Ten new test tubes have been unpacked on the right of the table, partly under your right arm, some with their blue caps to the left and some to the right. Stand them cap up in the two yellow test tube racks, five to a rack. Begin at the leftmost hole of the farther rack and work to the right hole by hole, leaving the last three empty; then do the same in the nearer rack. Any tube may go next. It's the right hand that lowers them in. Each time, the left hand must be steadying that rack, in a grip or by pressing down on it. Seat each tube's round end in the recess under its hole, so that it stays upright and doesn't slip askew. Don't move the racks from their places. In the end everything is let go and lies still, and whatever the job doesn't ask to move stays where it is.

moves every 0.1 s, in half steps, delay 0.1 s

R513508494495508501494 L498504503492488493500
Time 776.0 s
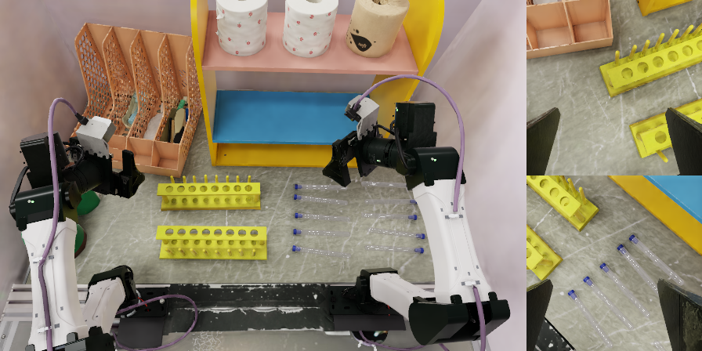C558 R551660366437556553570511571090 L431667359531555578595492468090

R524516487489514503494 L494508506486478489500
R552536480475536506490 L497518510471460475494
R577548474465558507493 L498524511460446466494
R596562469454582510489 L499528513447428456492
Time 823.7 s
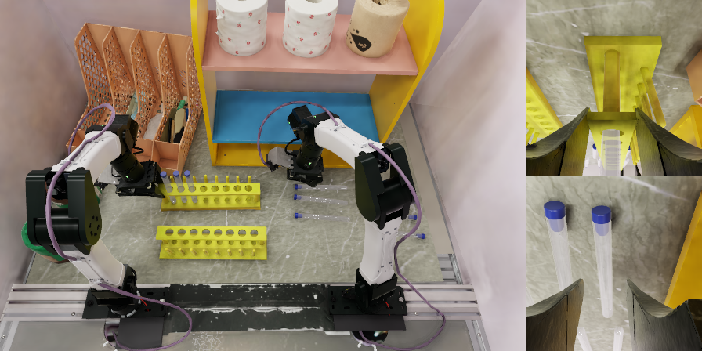C558 R547722387489599500498500600035 L441714369514599499495501600037

R501558491
R503562483494500499500
R504554481492500498500
R504542481492500498500
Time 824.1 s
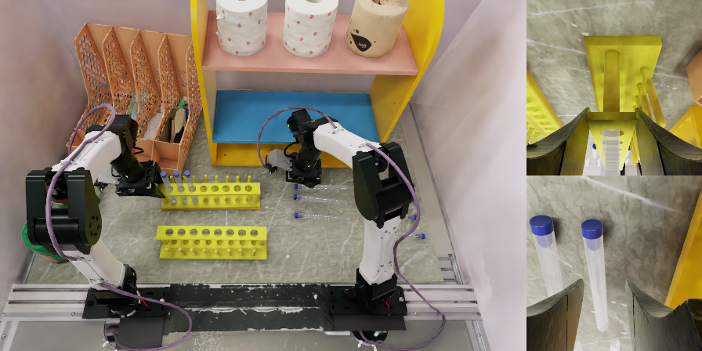C558 R547726387488599501498499600035 L441714369514599499495501600037

R503532483493500496500
R504528481495500497500
R504526481493500496500
R506526483493500496500
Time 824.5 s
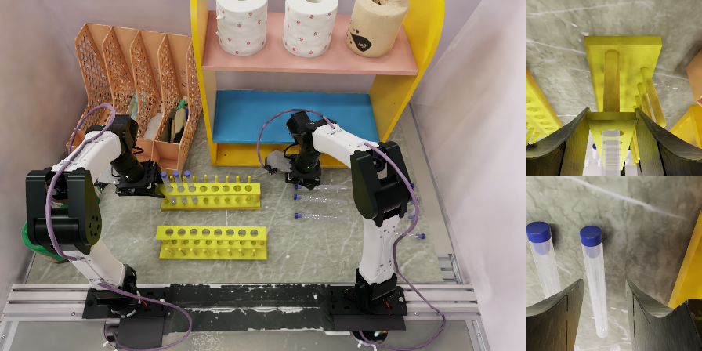C558 R547728387488599501498499600035 L441714369514599499495501600037

R506524483493500496500
R506524483493500496500
R505522484495500497500
R505514489
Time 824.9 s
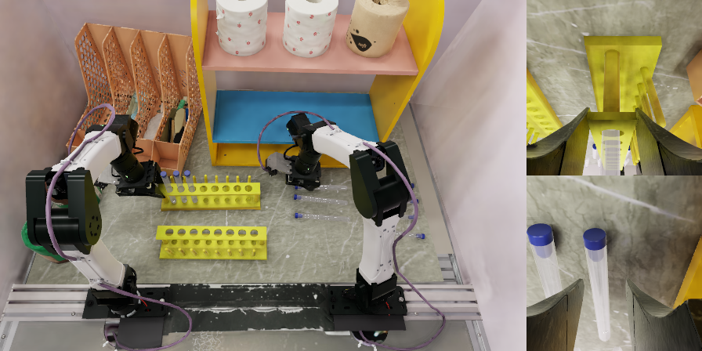C558 R547730386489599499498500600035 L441714369514599499495501600037

R502506497
hold
hold
hold
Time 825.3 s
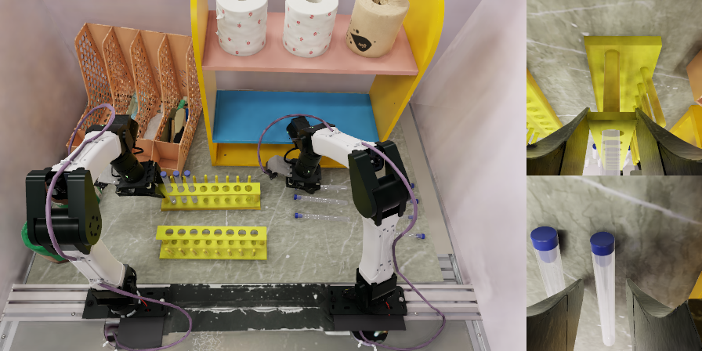C558 R548731385489599498498502600035 L441714369514599499495501600037

hold
R501498498500500500465
R501498498500500500465
R501498498500500500476
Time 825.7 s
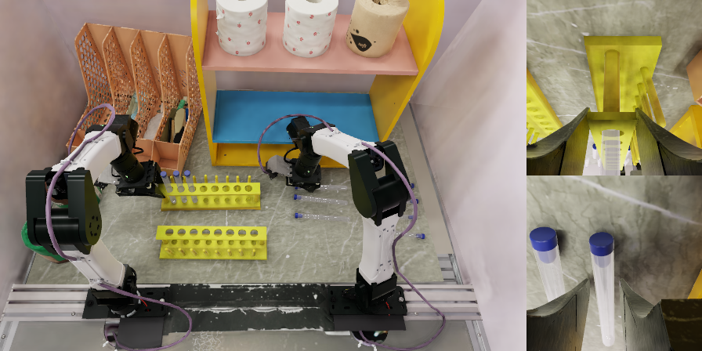C558 R548731385489599498498501600019 L441714369514599499495501600037

R500498500500500500488
R500498500500500500488
R500498500500500500488
R501484494497502501490
R500470488495502501490
R474432496502506515490
R448394501510508530490
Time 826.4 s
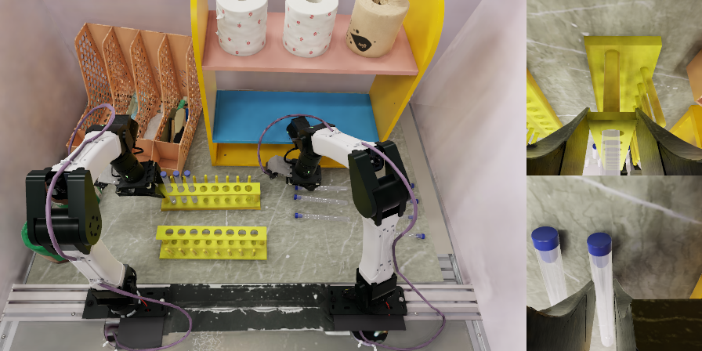C558 R548731385489599498499502600013 L441714369514599499495501600037

R394350520530512555490
R348316534548516578490
R322304535555516591490
R312306533555516599490
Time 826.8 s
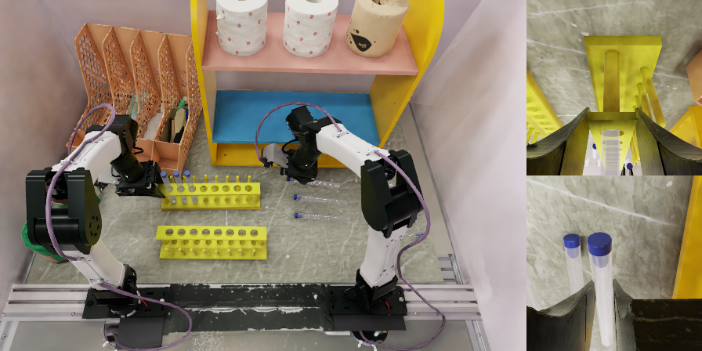C558 R537715385471595509505492600013 L441714369514599499495501600037

R318318523546514602490
R325326515537512604490
R327320508533508609490
R328306501529504614490
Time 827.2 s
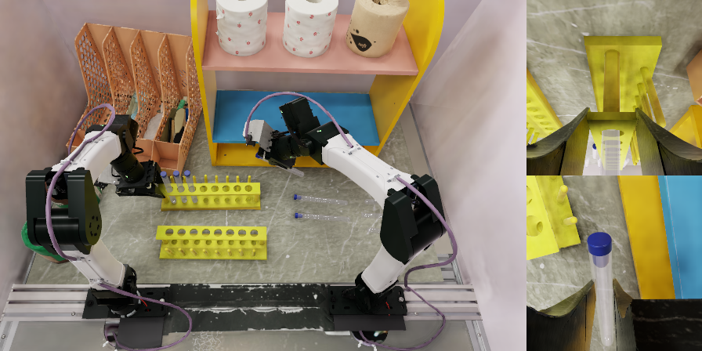C558 R515695386440574529517477596013 L441714369514599499495501600037

R333300486526498619490
R341296474523492621490
R357318458518488616490
R371334447514486612490
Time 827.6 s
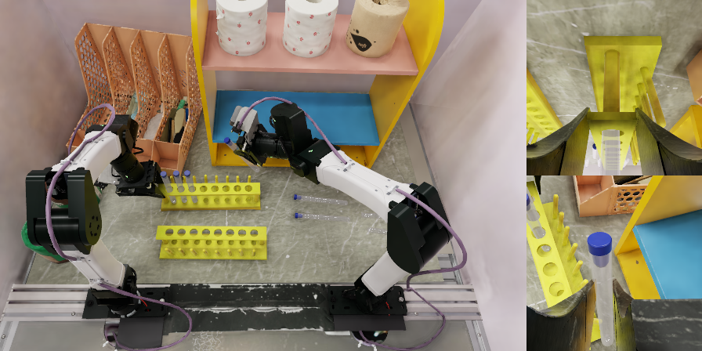C558 R489677383412533535531483593013 L441714369514599499495501600037

R393374445511486598490
R409414450508486584490
R438464467506492560490
R462492482505496543490
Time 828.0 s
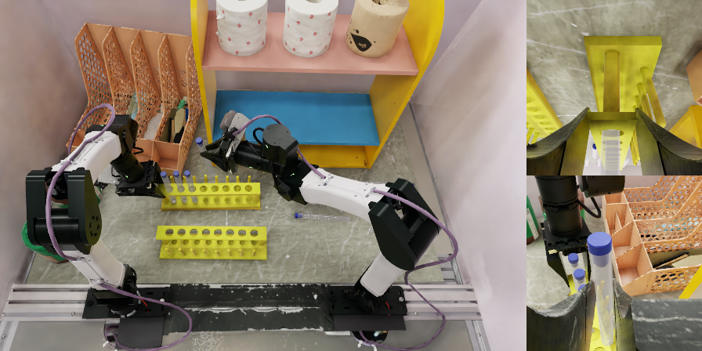C558 R472669373404498528528495596013 L441714369514599499495501600037

R486508496504502524490
R497516505502504513490
R500500507504504509490
R500488507506504509490
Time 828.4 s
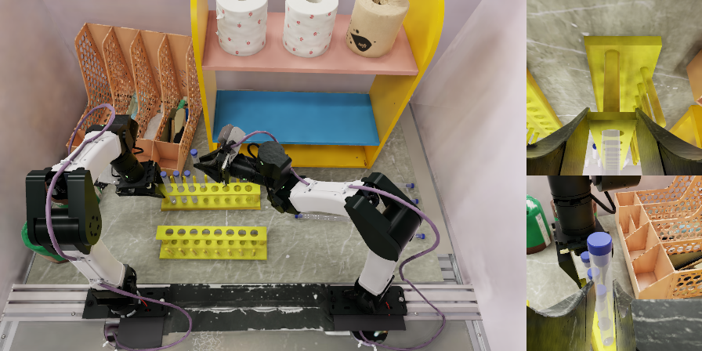C558 R469676371404494526526501596013 L441714369514599499495501600037

R499476509508504510490
R499472509508504510490
R499472509508504510490
R499472509508504510490
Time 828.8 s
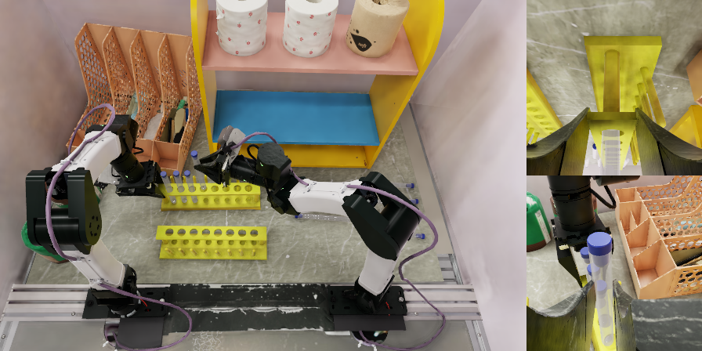C558 R469677371404494527527501596013 L441714369514599499495501600037

R499474506508504510490
R499480506505502508490
R498488503504502505490
R499496502
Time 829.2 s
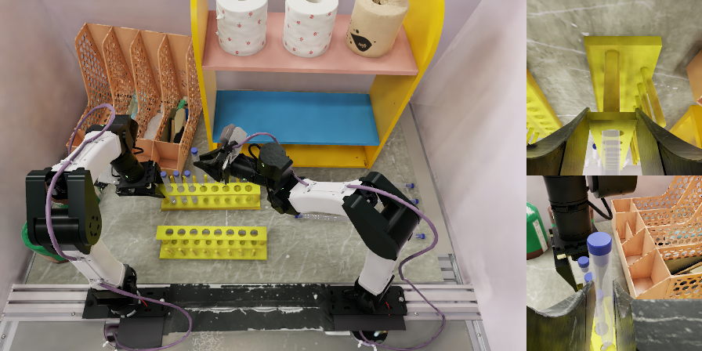C558 R469674372404489528528499596013 L441714369514599499495501600037

hold
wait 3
R502508497
R505514496
R506524494
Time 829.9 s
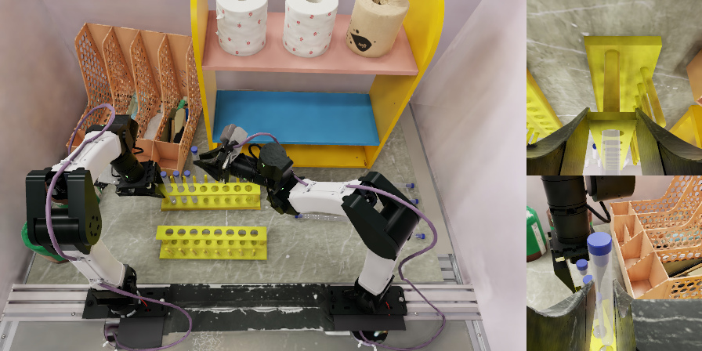C558 R469674372405488528529499596013 L441714369514599499495501600037

R506534494
R503532495
R503520495
R503508495
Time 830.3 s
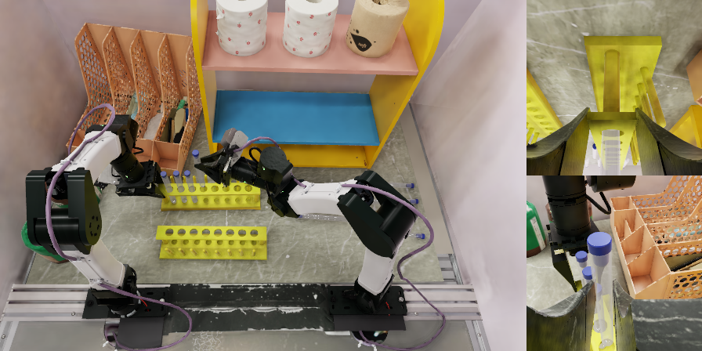C558 R469678372405489528529499596013 L441714369514599499495501600037

R503500495
R503502495
R503504495
R502512497498500499490
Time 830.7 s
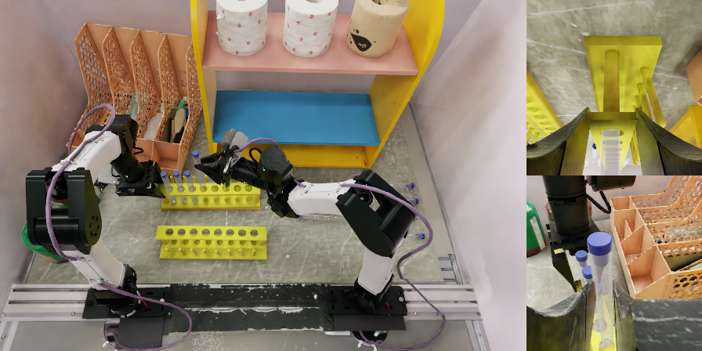C558 R469678372405489528528499596013 L441714369514599499495501600037

R500516500498500496490
R498520503
R495528504496500495490
R497542505498500499490
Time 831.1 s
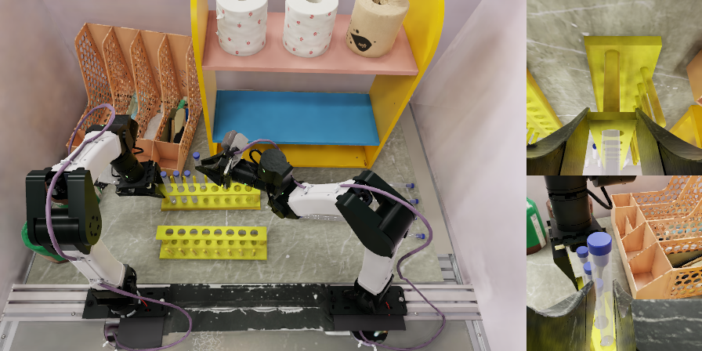C558 R469679371405489528528499596013 L441714369514599499495501600037

R499552502502500501490
R501562498
R503568499504500505490
R503560499504500505490
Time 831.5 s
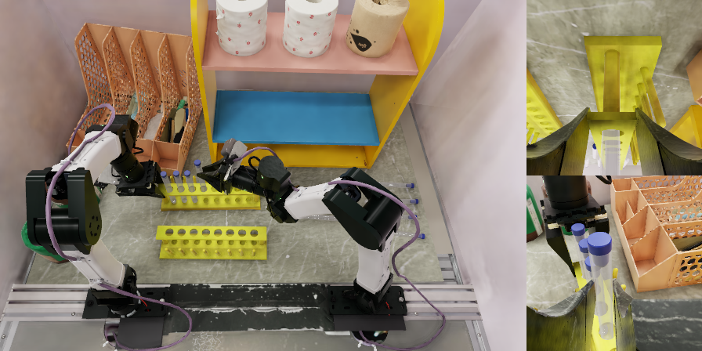C558 R469689371404492528528500596013 L441714369514599499495501600037

R501554498506500506490
R500536500504500505490
R500522500
R500516500
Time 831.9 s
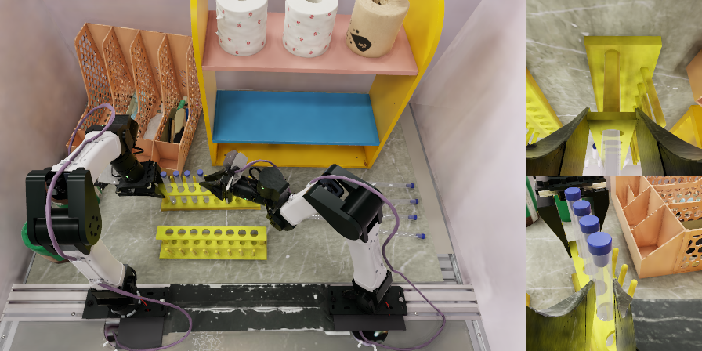C558 R470698371405490528528500596013 L441714369514599499495501600037

R502514501
R500512500
R502510501
R502510501
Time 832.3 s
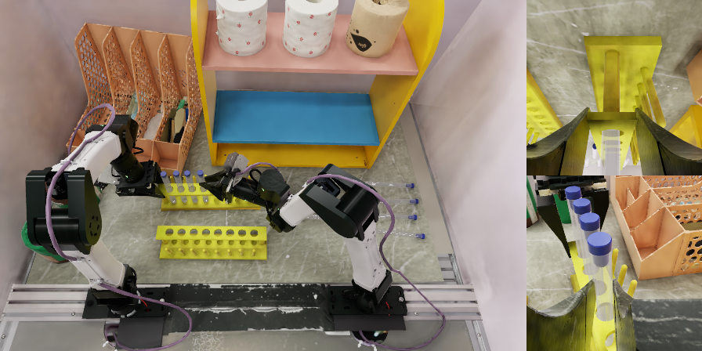C558 R470699371405488528528499596013 L441714369514599499495501600037

R500510500
R502510501
R502508501
R502508501
R500506500
R500508500
R500506500
R500506500
R500506500
R501506498
R500506500
R501506498
R501506498
R500504500
R501506498498498496526
R499504497498498496526
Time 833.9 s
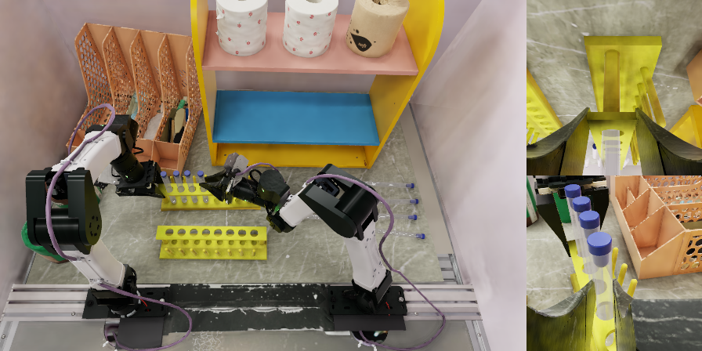C558 R470699371405489528528499596014 L441714369514599499495501600037

R510504495497498493524
R518488494498498496500
R545478487498500487500
R568460485499500478500
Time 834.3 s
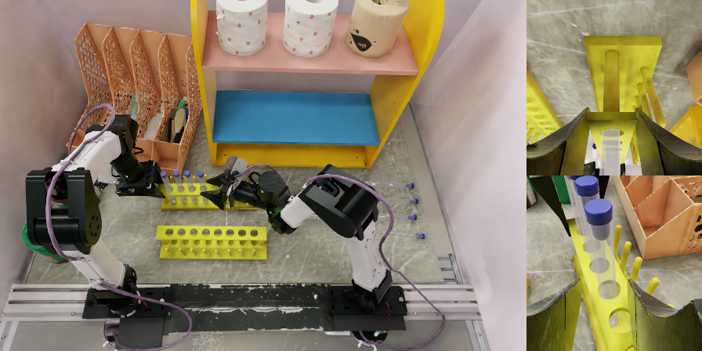C558 R471706370404498528528503596038 L441714369514599499495501600037

R593458486504504463500
R602468489507506450500
R605492489508506437500
R609520486504506428500
